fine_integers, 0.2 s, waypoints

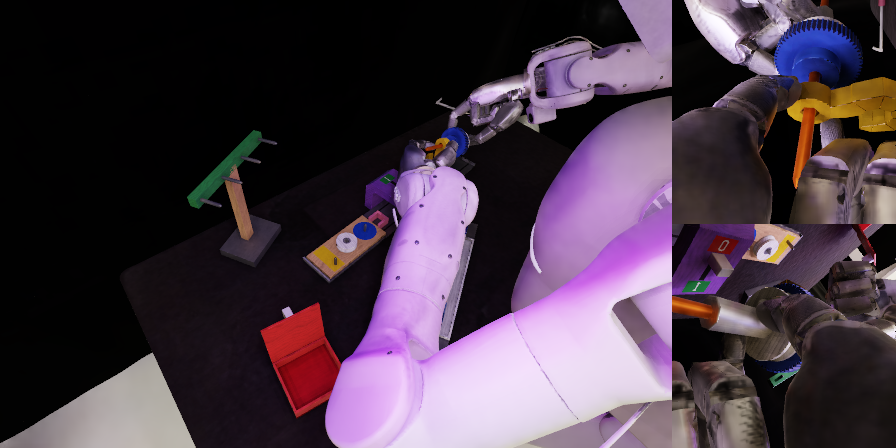R 410 -101 214, -3 57 -82, -100 6 7, 14, tips -53 -84 193, -47 -102 193, -28 -77 100, -9 -79 93, 10 -87 83. L 410 -28 231, 8 -97 -22, 83 19 -52, 25, tips -48 80 195, -49 115 197, -23 75 103, -3 77 97, 16 85 87. Camera 59 525 703, 52 -42 -75, -63 -78 -1
41047,-10108,21368,-18128,19758,6410,1445,-5273,-8379,19311,-4726,-10222,19277,-2767,-7663,9969,-889,-7931,9332,961,-8674,8292,40973,-2807,23111,9133,18394,-14003,2471,-4800,7970,19541,-4854,11484,19689,-2260,7527,10279,-293,7734,9710,1568,8467,8728

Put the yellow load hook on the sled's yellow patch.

41042,-10120,21342,-18124,19758,6409,0,-5273,-8360,19323,-4734,-10242,19286,-2767,-7663,9969,-889,-7931,9332,953,-8686,8282,40903,-1780,23495,9142,18383,-14007,0,-4800,7969,19541,-4854,11483,19689,-2260,7526,10280,-293,7734,9710,1561,8478,8719
